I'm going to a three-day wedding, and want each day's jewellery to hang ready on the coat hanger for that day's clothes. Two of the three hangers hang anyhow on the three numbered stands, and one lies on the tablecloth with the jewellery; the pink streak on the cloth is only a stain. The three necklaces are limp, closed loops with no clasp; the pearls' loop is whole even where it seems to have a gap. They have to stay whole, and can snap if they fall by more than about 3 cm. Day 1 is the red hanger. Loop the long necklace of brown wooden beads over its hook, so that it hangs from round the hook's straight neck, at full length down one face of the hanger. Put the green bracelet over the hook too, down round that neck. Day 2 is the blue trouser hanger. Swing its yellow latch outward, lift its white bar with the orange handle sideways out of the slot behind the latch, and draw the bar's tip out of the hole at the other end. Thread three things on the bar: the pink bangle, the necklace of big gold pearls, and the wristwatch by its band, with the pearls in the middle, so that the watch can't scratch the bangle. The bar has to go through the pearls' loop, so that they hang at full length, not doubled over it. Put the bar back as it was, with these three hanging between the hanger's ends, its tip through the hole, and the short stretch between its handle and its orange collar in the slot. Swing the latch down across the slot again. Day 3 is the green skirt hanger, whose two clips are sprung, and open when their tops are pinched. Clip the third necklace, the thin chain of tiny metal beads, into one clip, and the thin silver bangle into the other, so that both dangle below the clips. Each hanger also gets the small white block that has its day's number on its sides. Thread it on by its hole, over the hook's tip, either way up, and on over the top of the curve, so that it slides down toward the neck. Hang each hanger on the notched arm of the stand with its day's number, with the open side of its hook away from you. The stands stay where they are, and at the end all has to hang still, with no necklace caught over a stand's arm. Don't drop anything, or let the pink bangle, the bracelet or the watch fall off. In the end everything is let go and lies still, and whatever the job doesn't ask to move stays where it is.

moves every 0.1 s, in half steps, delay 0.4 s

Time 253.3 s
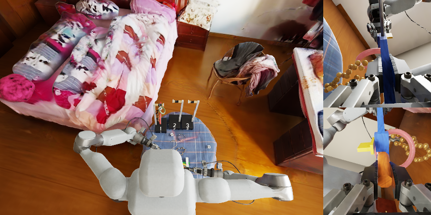C558 R527803314402501518507594533027e633724273 L501799337586511451493406467010e379734335

R500500504
R500500504
R500502504
R522502499
R543500493
R558502497
R558502499
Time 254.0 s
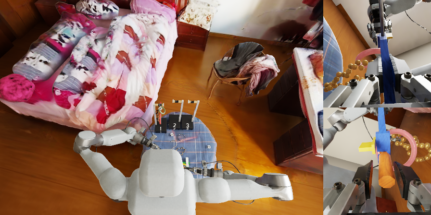C558 R527803315402501519507594533031e633724272 L501799337586511451493406467010e379734335

R548492514501502490500
R538484530498504482500
R516466546499506476468
R495462543497506472468
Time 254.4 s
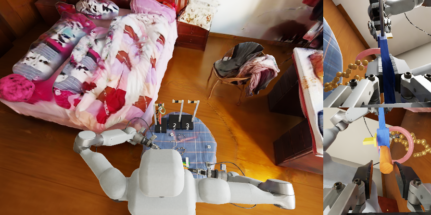C558 R536803312402500518506594533031e632724260 L501799337586511451493406467010e379734335

R477464529497504472478e476470436
R468472516497502476500e483464464
R466478506498502480500
R480484502499500490500
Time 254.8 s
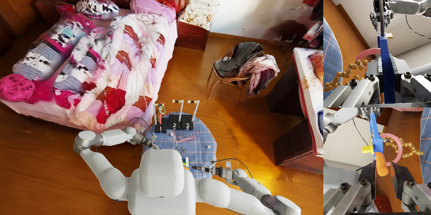C558 R540800318404518521523593527003e628723242 L501799337586511451493406467010e379734335

R484486504499500492500e500476502
R489494505499502490500e501468508
R484492502499500490500
R486492502497500492500
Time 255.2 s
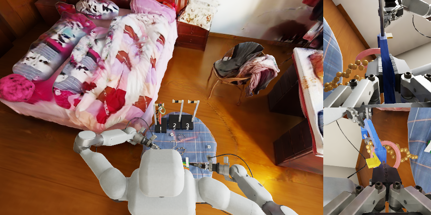C558 R535797320408531522536590525000e624718234 L501799337586511451493406467010e379734335

R488490503497500492500
R490492503499500492500e501472510
R488492503499502492500e502464516
R490498499499500494500
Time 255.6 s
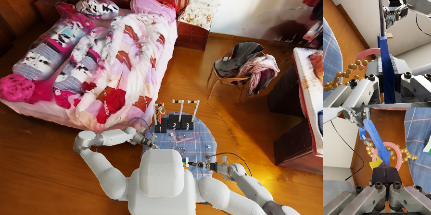C558 R533796321410538522542588522000e624714234 L501799337586511451493406467010e379734335

R494496499
hold
hold
hold
